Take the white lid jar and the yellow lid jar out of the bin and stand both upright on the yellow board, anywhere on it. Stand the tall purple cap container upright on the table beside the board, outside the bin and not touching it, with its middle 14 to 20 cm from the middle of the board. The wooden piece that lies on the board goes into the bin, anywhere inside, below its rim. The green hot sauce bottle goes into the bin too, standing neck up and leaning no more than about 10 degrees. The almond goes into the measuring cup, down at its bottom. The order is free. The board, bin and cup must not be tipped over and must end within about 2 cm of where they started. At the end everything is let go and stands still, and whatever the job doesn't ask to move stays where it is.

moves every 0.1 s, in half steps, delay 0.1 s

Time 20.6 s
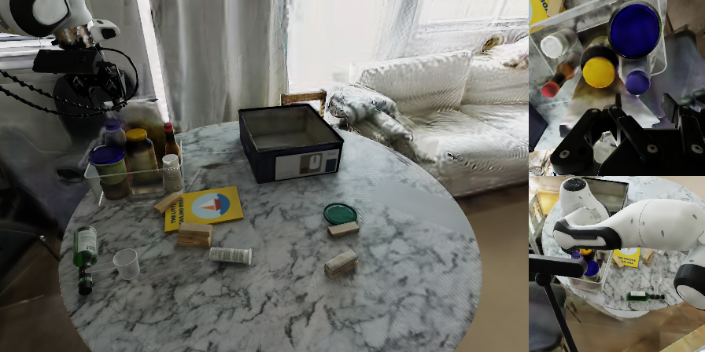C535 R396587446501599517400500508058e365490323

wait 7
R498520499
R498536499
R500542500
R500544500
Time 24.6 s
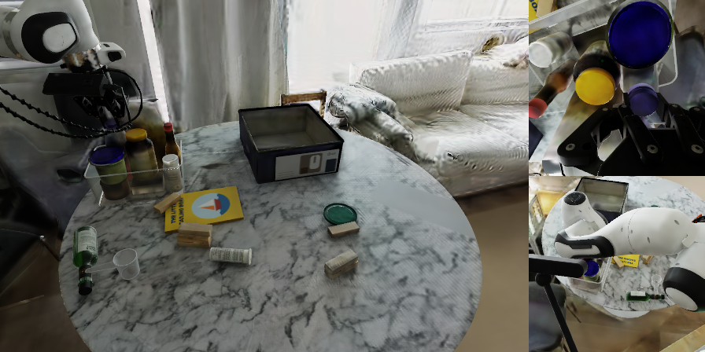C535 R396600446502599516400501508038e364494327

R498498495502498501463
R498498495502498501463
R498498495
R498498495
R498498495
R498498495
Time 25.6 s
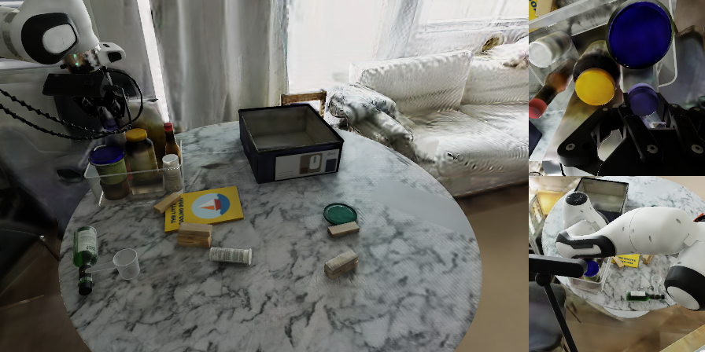C535 R396600446501599517400500508038e364493327

R499474497
R501450498
R500416500
R503390499
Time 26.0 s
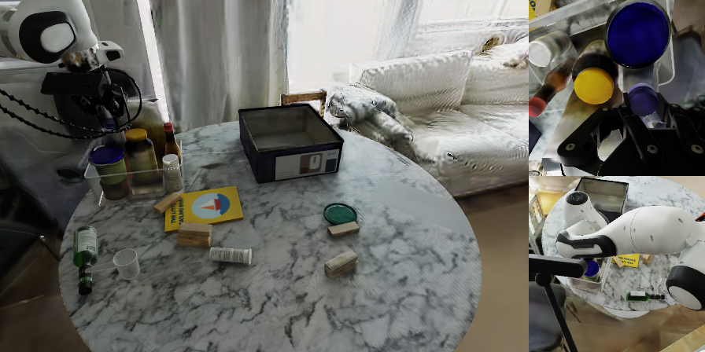C535 R395597446501598517400499507038e364492325

R504356502
R505336503
R509342504
R512354504497506496490
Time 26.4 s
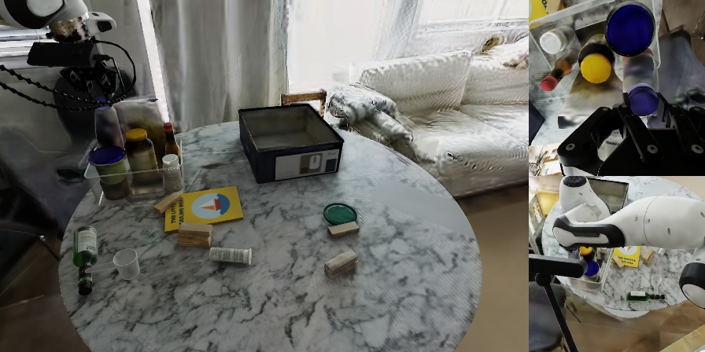C535 R394577446499598518400498504038e365488319

R513388504497506496490
R515416505496506496490
R515450505496508496490
R514474507494508495490
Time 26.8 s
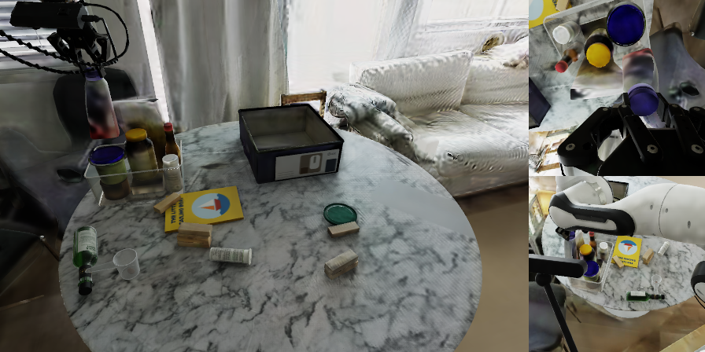C535 R394562445498598519400498504038e366486316

R513486506494508495490
R513490506496508496490
R513490509496508496490
R513488509496508496490
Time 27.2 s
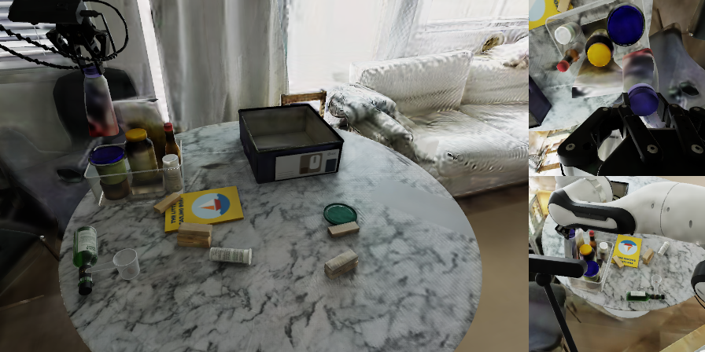C535 R394562445499598519400498504038e366486315

R513488509496508494490
R513488509496506494490
R513488509496506496490
R512488508496506496490
R512488508496506496490
R512488508496506496490
R512488508496506496490
R513466509496506496490
R515444510498506495490
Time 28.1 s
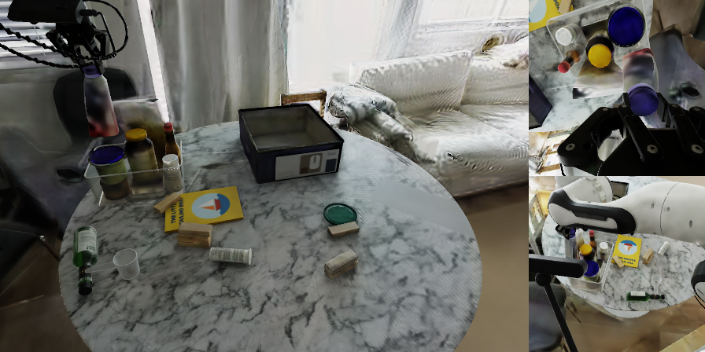C535 R394561445499598517400498505038e366486315

R543428495500506496490
R570420477
R606456453
R630494433
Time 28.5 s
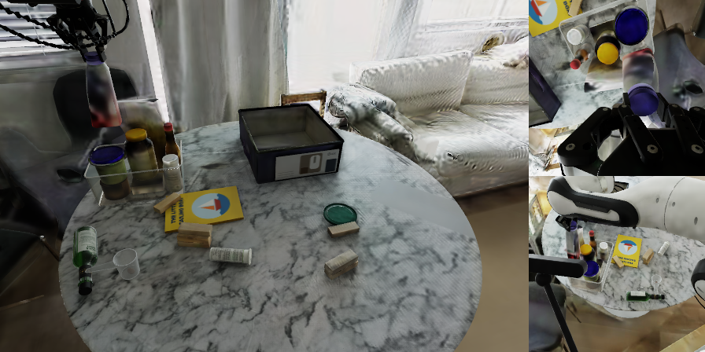C535 R402552443501598518400500508038e368485314

R640528420
R640552413
R632558414
R626558418504496502490
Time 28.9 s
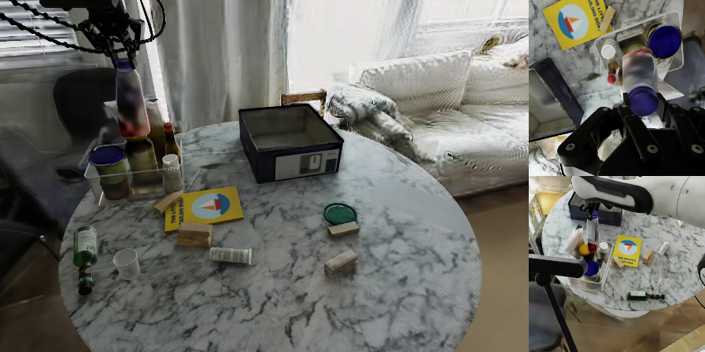C535 R426558431503599514400502509038e372484311

R623554420505496503490
R622552422507496504490
R623552425509496504490
R626552427508496502490
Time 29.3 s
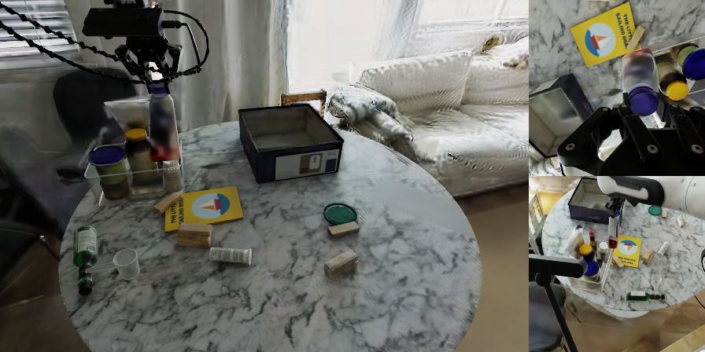C535 R444566419502599513400501509038e376484310

R631556431508496502490
R633558435507496499490
R636562438507496499490
R640562438505498498490
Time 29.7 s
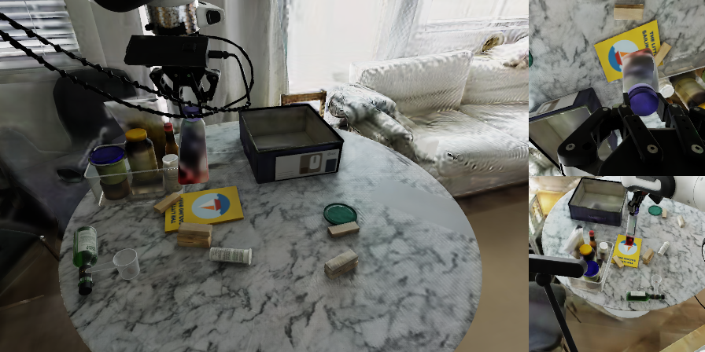C535 R464574406501599515400500508038e382485310

R641562441505498498490
R647558444505498498490
R633558457506498496490
R622560467504498496490
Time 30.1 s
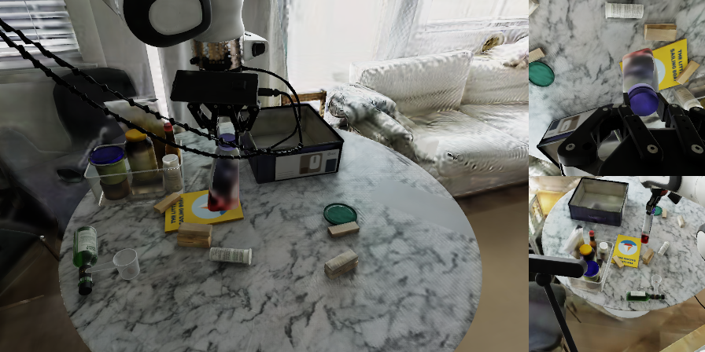C535 R486585391500599515400498509038e390490313

R583564490504496496490
R552568508504496496490
R527556522506496496490
R516542526506498496490
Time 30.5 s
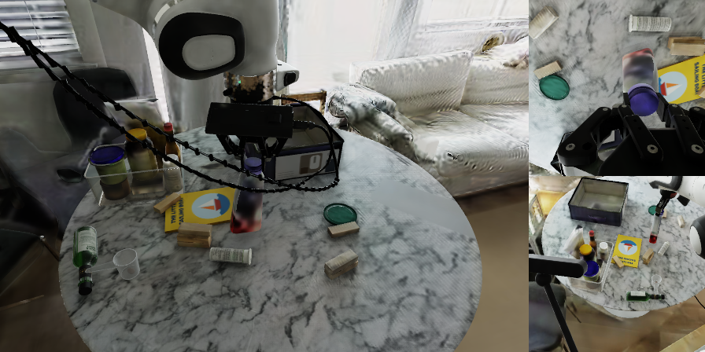C535 R494596387500599515400499508038e395495317

R513530522506498496490
R516522517506498496490
R515512514506498496490
R516504513506498496490
